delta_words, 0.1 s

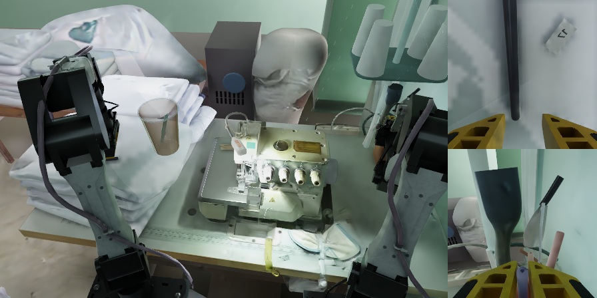R 433 540 666, 33 5 94, 94 0 -33, 8. L -324 555 605, -1 100 3, -11 -3 99, 29. Camera 699, -3 68 73, 100 5 0

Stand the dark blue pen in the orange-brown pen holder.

R left 1 down 11 away 2 tipnear 1 tipleft 1 close 7 L down 14 near 9 tipnear 2 tipright 1 open 1
